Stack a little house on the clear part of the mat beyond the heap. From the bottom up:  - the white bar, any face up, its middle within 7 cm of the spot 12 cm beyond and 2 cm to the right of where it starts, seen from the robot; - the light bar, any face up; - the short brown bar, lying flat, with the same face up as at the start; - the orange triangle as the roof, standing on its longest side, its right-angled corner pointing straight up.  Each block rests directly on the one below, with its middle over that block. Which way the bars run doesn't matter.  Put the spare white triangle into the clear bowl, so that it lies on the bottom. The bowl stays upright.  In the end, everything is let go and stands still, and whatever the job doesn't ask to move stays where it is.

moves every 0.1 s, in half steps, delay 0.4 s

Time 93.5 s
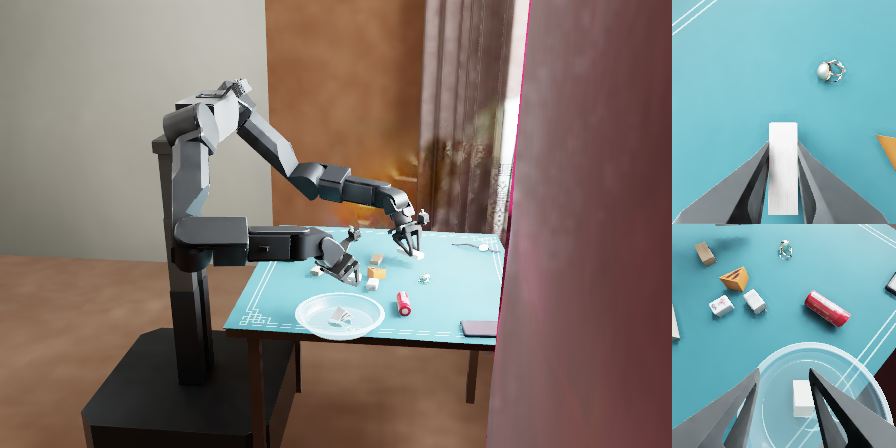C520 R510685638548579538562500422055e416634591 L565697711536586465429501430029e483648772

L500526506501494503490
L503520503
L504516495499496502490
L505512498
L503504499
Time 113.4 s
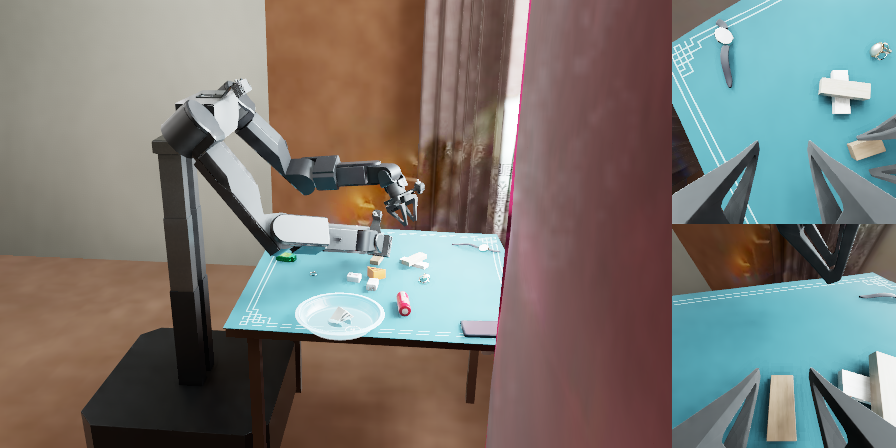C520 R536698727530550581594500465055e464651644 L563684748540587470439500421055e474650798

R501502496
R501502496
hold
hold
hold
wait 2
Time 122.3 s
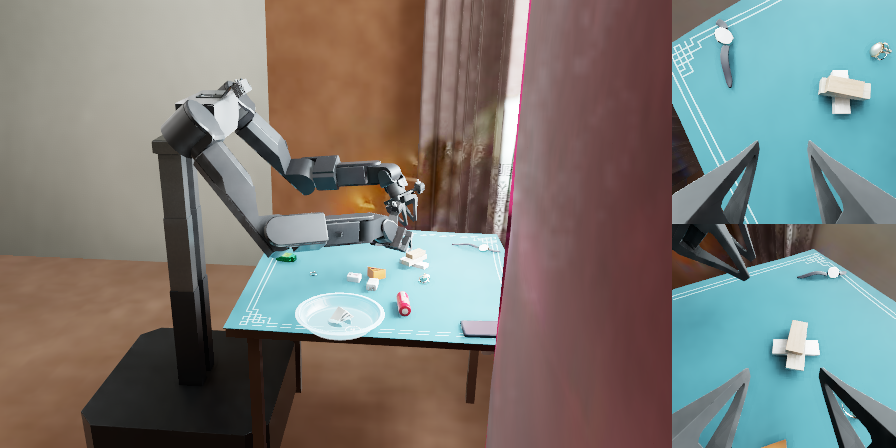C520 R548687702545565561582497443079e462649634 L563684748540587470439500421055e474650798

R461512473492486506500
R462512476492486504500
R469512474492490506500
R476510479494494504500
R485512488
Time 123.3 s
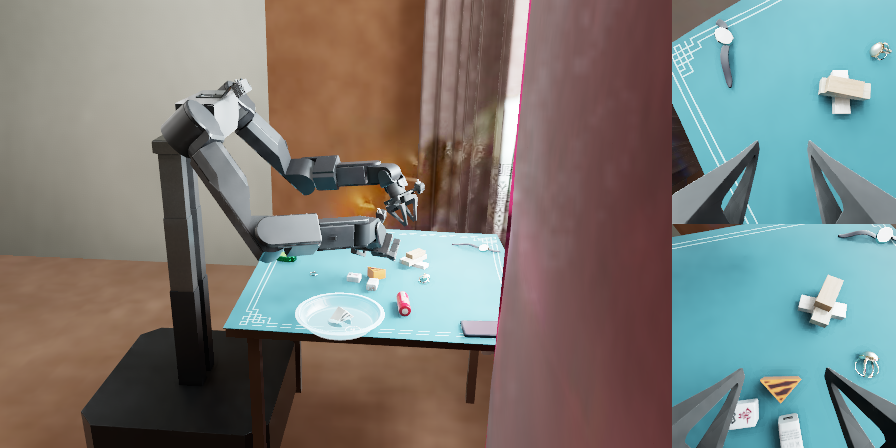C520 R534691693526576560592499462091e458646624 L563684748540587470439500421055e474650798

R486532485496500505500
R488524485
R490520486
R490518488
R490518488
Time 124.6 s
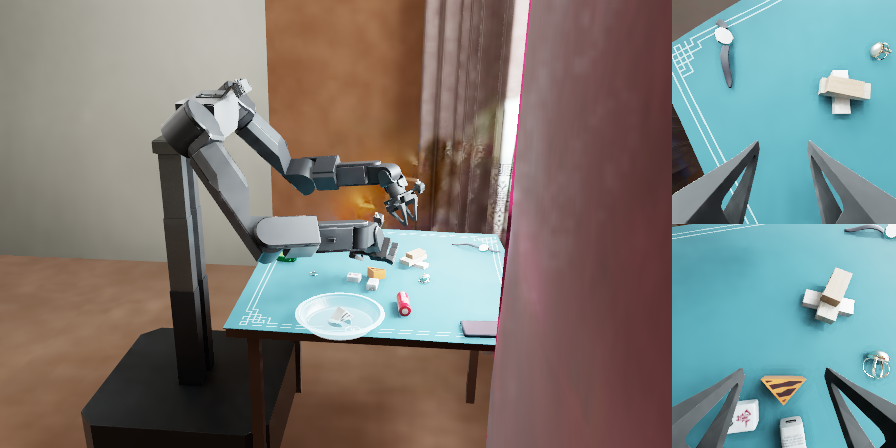C520 R532695692525576559593499462091e457646624 L563684748540587470439500421055e474650798

hold
R498506499
R498512499
R497520497
R496524499
R497518501
R497514503
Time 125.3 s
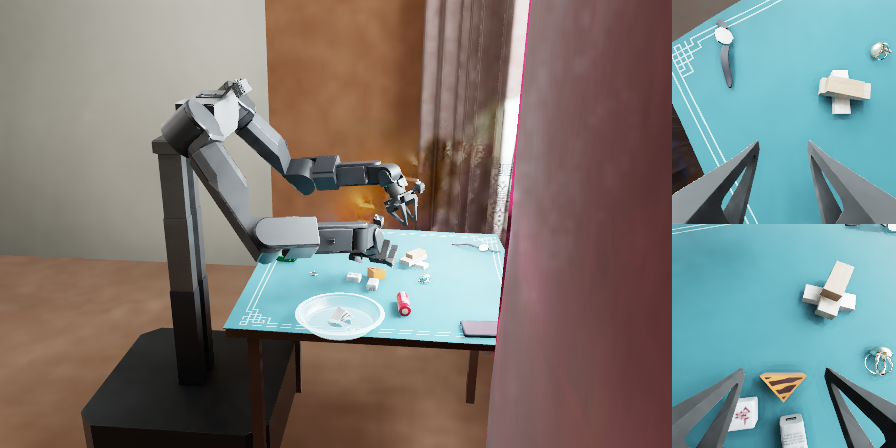C520 R532696691525576559593499462091e457646624 L563684748540587470439500421055e474650798

R498514506
R498516506
R498516506
R499512510
R498508512
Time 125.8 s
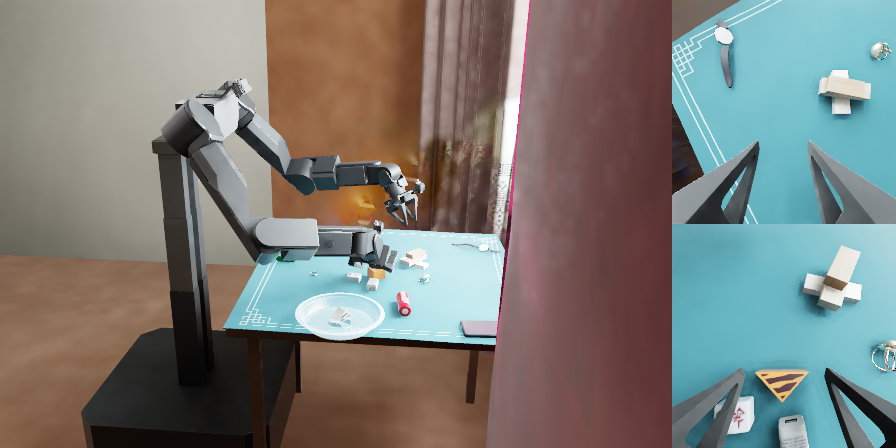C520 R532700690526577559592498462091e457647624 L563684748540587470439500421055e474650798

R499506515
R498502516
R498500516
R498498516
R498498516
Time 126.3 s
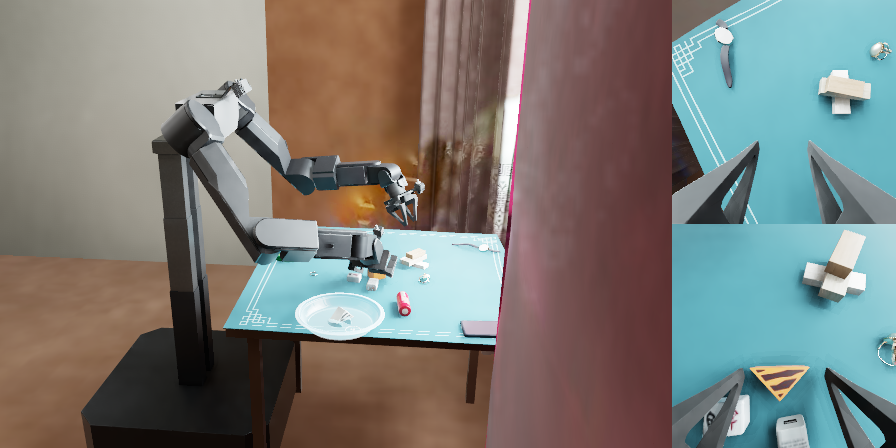C520 R532703689526577558592499461091e457647624 L563684748540587470439500421055e474650798

R498498516
R500498513
R500498506
hold
hold
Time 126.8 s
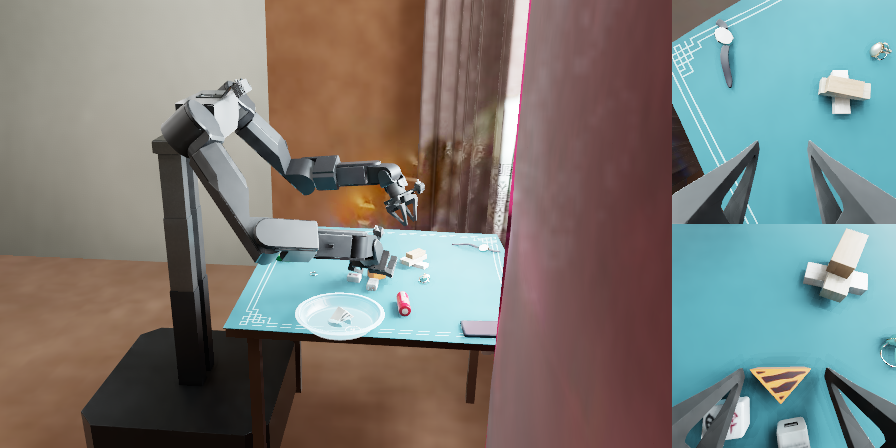C520 R531703690525577559592499462091e457647624 L563684748540587470439500421055e474650798

hold
R501500503499500502460
R502498501499500502460
R501498503502500501472
R504496501501500498491
R503498499500500500491
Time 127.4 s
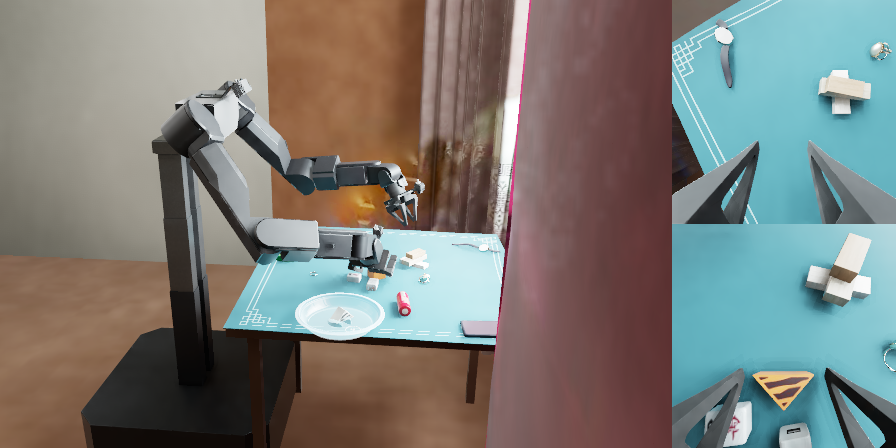C520 R531704690525577559593499462078e457647625 L563684748540587470439500421055e474650798

R503498499500500500491
R503480499
R504462499499498497490
R512454502494486487490
R517452506489474477490
R527454497484472473490
R523460500483472475490
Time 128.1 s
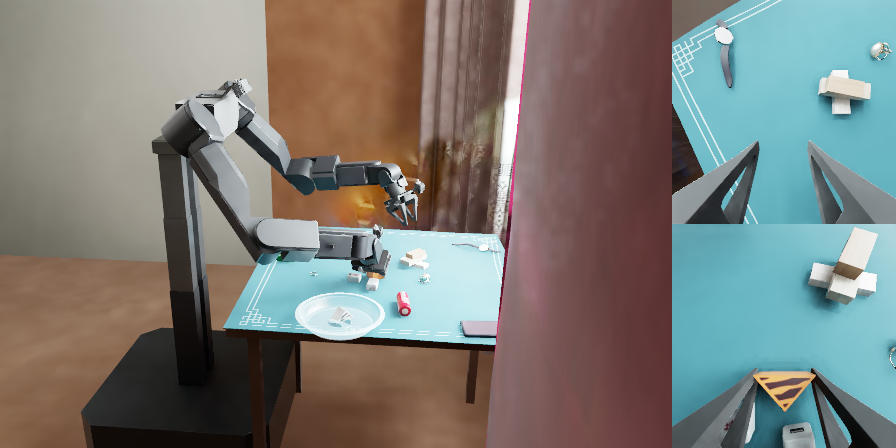C520 R530703691522578558593501463059e458646625 L563684748540587470439500421055e474650798

R520470499483472477490
R521472501483472477490
R522470504483472475490
R523470508485470476490
R519472511485468478490
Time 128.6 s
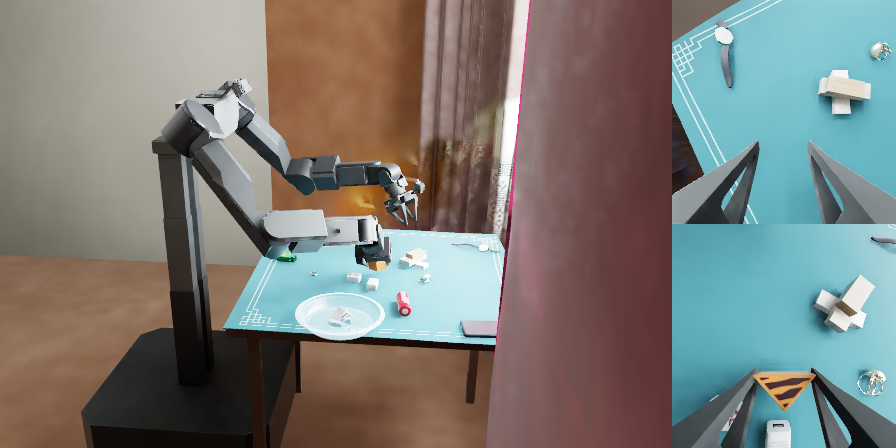C520 R533697693522581555597481488059e463641625 L563684748540587470439500421055e474650798

R522474510483470477490
R522474516485470476490
R520476522485468476490
R519476524485468476490
R522474523485468476490
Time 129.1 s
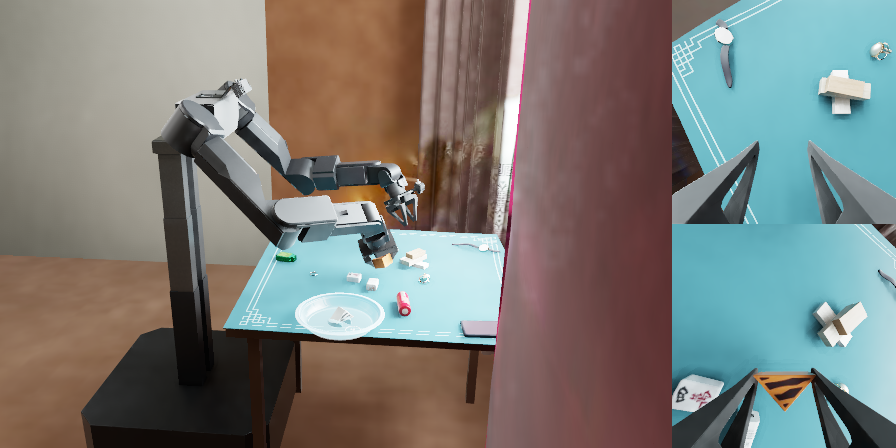C520 R537695693524584548592464516059e470632626 L563684748540587470439500421055e474650798

R520476522485470478490
R520478522485470478490
R520478522485468476490
R518480521483468477490
R519480519485468478490
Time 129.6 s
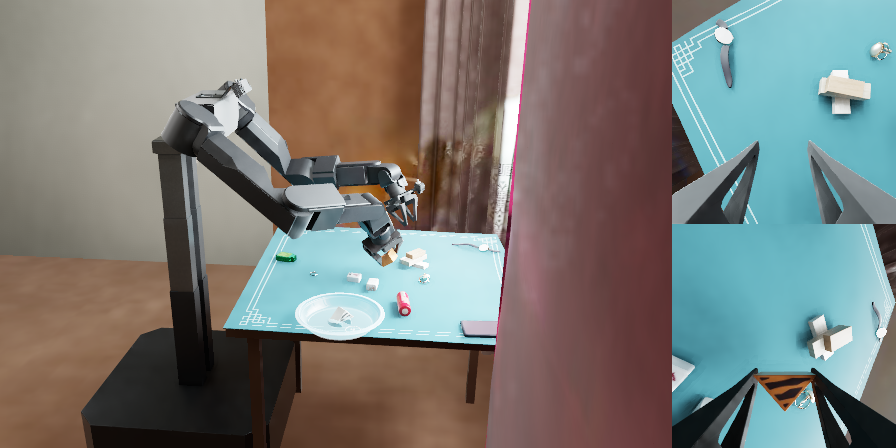C520 R541693696529586543574452547059e476624629 L563684748540587470439500421055e474650798

R519480524485468478490
R519482519485470478490
R518482521485468478490
R517484519485468478490
R519484519485470478490
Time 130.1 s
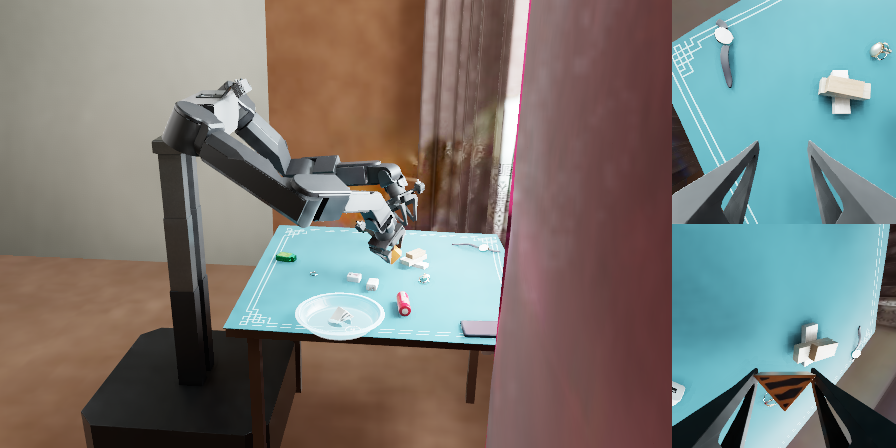C520 R546692699534586539548448571059e481617633 L563684748540587470439500421055e474650798

R519486518485470478490
R519486518485470478490
R521486514484472479490
R524488509482472479490
R528488506483472477490
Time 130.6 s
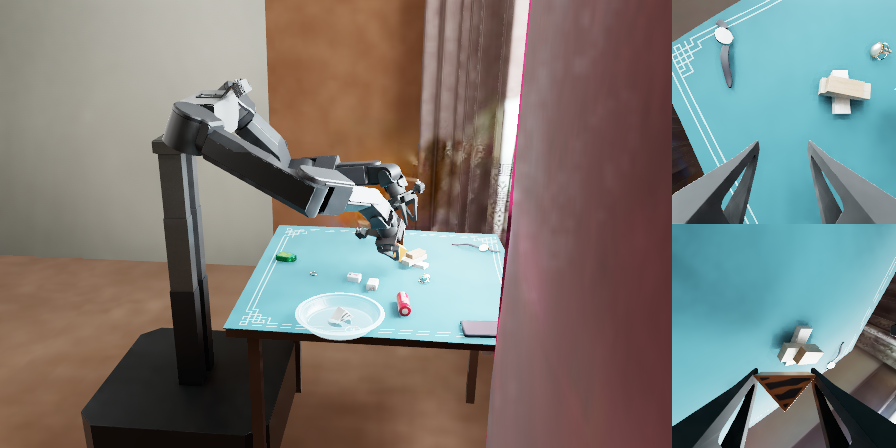C520 R549691703539584538519452586059e484613637 L563684748540587470439500421055e474650798

R528490506483474477490
R528490506483474477490
R527490508484472479490
R527488508484472479490
R531488503483474477490
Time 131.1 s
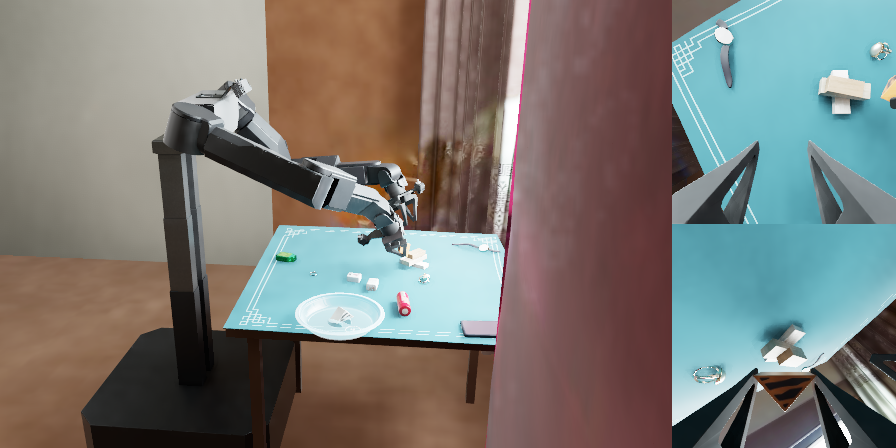C520 R553691706545581537487464593059e487609642 L563684748540587470439500421055e474650798

R530488504483474477490
R530490506483474477490
R531490507483474477490e507496522
R531492507485476478490e505500521
R523494502492488487490
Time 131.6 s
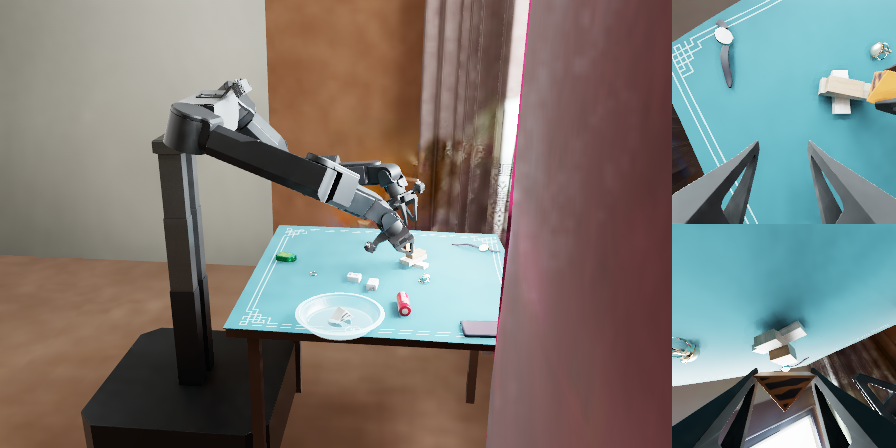C520 R557691709549578539458482589059e489607648 L563684748540587470439500421055e474650798

R513504498496496494490
R509508499497496497490
R509512499
R506516500497498497490
R506516500
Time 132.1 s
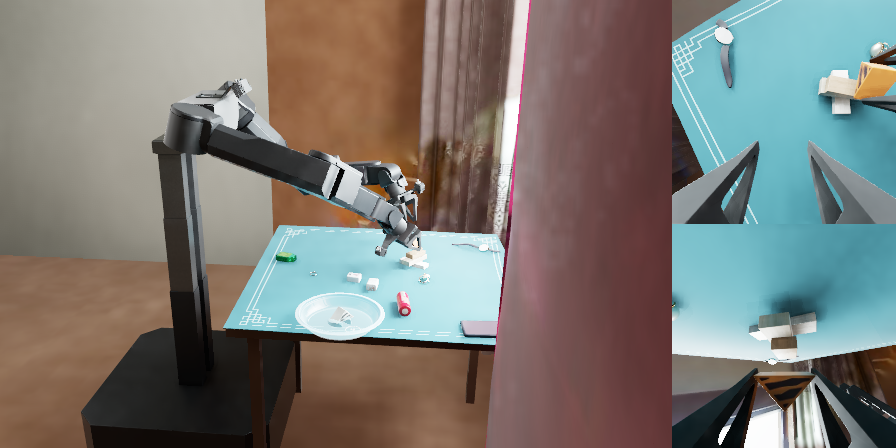C520 R561690712553575541441498581059e490607653 L563684748540587470439500421055e474650798

R506514500499498497490e496520505
R506506500e496514501
R504500499
R506492500
R508490501
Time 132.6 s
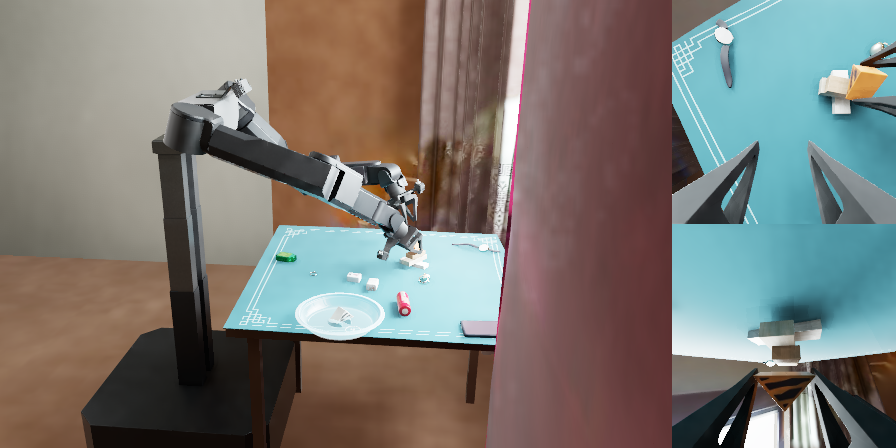C520 R562695712553574540438502579059e490609655 L563684748540587470439500421055e474650798

R508488501
R507492498
R506492500
R506492500
R506492500
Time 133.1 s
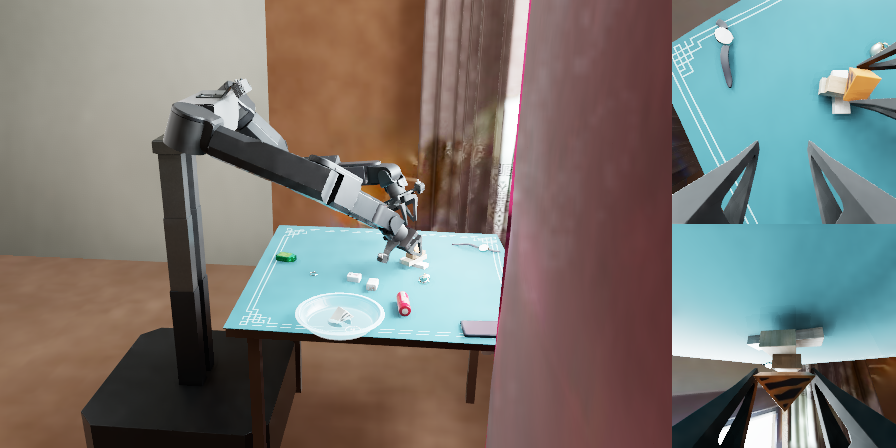C520 R562695712553574540439501579059e490611655 L563684748540587470439500421055e474650798

R506492500
R506492500
R504494501
R502496501
hold
R504498506
R506500513
R505500515
R500502511
R499504502
R499506497
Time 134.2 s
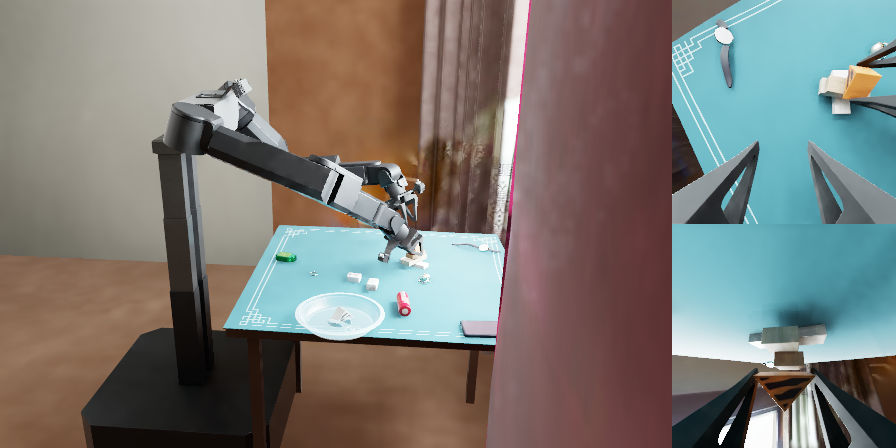C520 R564694712554574540439501579059e490611655 L563684748540587470439500421055e474650798

R498504499500498500527
R496504501500498500527
R498504499499500502520
R496504499
R498488499
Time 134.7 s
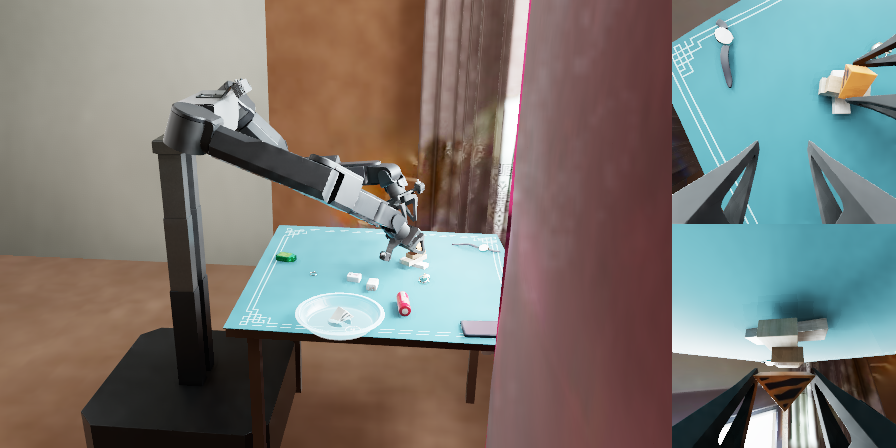C520 R564694714554574541439501579065e490611657 L563684748540587470439500421055e474650798

R498472499
R496446505
R500424500
R481416489
R457418484
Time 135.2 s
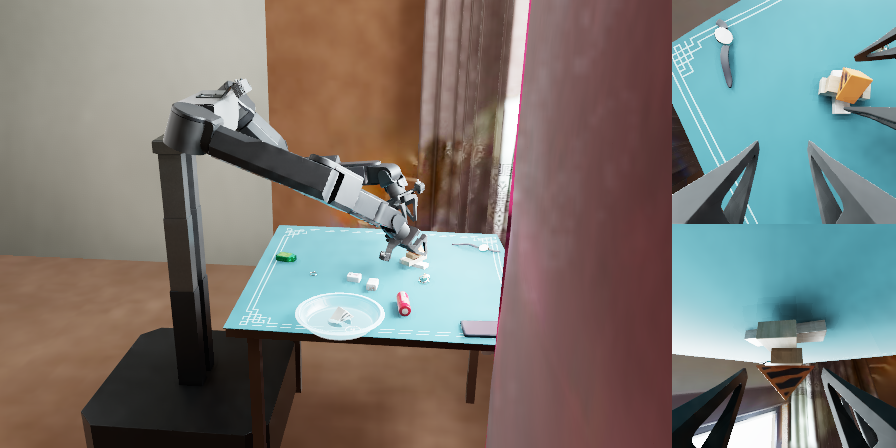C520 R563694714553575540438501579084e490608655 L563684748540587470439500421055e474650798

R437448492504494501500
R439474499504494501500e485486446
R446492502
R455496501
R465502496
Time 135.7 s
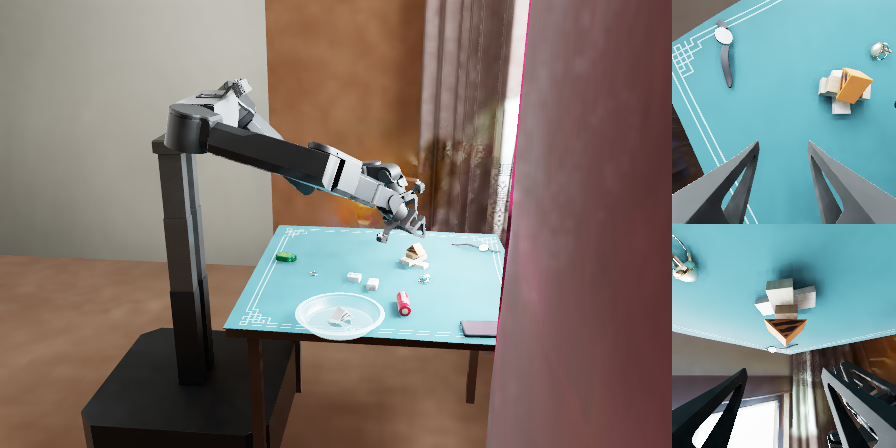C520 R560676711555574539440502580084e490599646 L563684748540587470439500421055e474650798

R472504494
R477506492
R476506489
R476508489
R474510491
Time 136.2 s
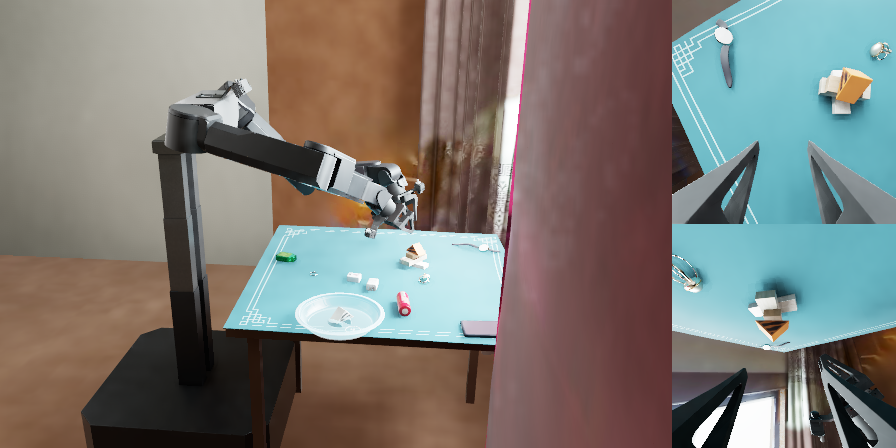C520 R552675711554574541439500579084e488597639 L563684748540587470439500421055e474650798

R476510491
R479510493
R486510493
R488510492
R488510492
